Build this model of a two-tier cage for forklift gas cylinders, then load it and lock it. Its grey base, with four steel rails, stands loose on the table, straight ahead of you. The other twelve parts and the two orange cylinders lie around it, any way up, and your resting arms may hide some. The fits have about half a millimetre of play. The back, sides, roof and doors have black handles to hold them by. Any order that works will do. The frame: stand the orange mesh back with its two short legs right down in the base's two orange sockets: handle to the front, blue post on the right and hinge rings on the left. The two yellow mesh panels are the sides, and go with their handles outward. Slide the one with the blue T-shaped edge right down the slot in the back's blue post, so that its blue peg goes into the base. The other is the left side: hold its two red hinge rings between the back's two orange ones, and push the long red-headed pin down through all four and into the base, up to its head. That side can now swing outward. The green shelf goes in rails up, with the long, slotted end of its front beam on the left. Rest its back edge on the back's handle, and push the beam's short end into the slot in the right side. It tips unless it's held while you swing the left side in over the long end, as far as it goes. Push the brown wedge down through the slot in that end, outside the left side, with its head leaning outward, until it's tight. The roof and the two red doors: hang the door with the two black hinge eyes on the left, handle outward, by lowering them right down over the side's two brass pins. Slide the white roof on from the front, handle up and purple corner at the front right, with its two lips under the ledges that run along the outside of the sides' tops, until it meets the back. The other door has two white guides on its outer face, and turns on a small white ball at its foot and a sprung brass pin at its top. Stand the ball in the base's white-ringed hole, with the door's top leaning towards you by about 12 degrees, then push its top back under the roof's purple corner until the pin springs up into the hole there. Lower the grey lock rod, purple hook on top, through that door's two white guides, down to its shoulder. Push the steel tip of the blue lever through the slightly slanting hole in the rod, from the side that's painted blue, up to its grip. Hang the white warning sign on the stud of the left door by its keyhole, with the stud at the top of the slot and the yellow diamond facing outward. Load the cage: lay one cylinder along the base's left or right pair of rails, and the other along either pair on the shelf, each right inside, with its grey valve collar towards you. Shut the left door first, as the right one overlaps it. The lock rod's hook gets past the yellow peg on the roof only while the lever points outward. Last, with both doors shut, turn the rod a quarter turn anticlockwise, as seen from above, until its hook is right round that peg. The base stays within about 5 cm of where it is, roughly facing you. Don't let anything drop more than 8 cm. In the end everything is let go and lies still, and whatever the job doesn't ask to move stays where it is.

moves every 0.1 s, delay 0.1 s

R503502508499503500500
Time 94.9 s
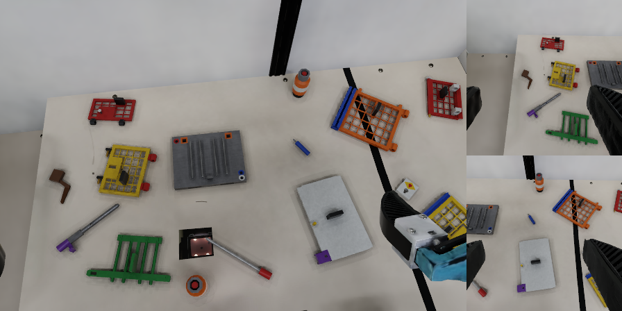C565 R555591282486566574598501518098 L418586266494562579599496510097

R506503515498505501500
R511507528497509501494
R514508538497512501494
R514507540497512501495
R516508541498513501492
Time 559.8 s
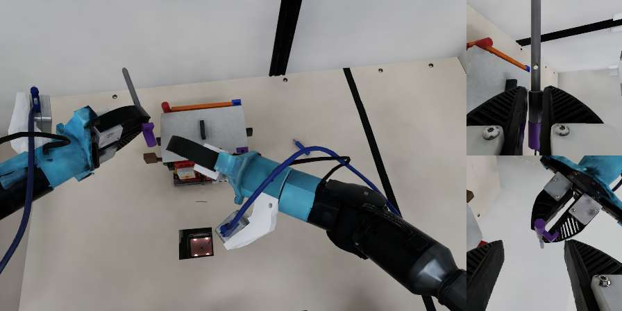C565 R477606303412518545470407478059 L461605317564534569541409507013

R495499494501497500500
R497500495
R497501496
R497501496
R498500496
R498500497
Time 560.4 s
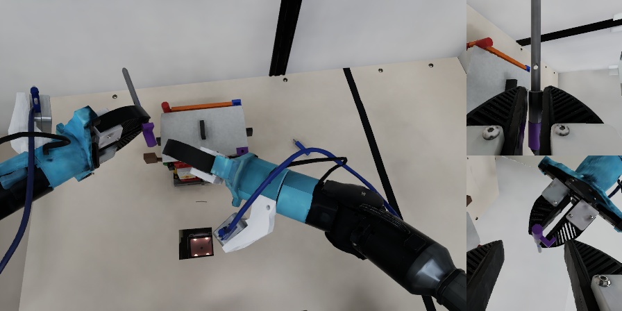C565 R476606302411517543470407476059 L461605317564534569541409507013

R499500498
hold
hold
hold
R496502503500500500492
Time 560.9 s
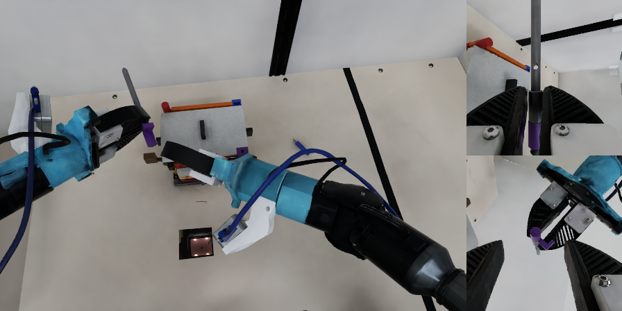C565 R475606301411517542471408476059 L461605317564534569542409507013

R492503505500500500492
R485503509500500500476
R483501511500501501479
R485500510499501501488
R488501510499502500495
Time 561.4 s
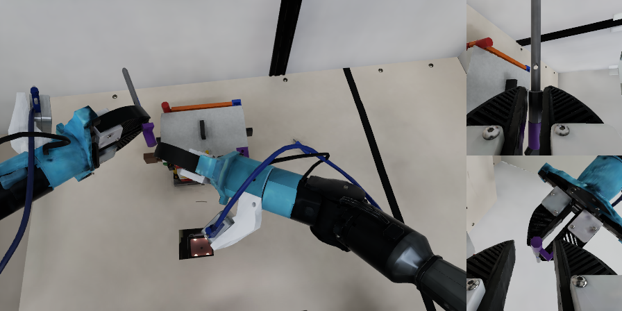C565 R470607302410517540471408475036 L461605317564534569542409507013

R490501510
R492501509
R493501509
R494501508
R496501507
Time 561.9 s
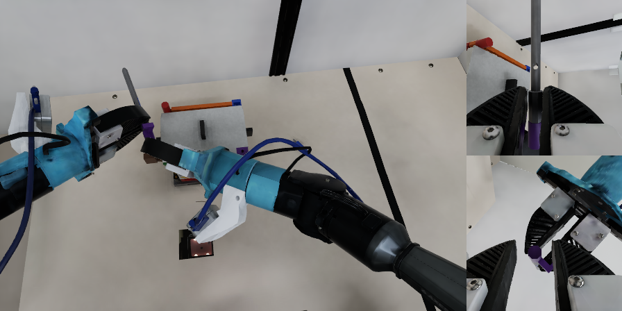C565 R465608304410518540471408475033 L461605317564534569542409507013

R496501507
R495501507
R497500506
R499500505
R501499504
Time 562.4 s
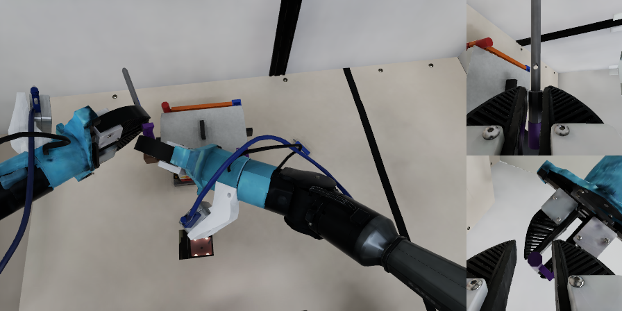C565 R463609306410518540471408475033 L461605317564534569542409507013

R501499504
R502499504
R502499504
R501499503
R501499502
hold
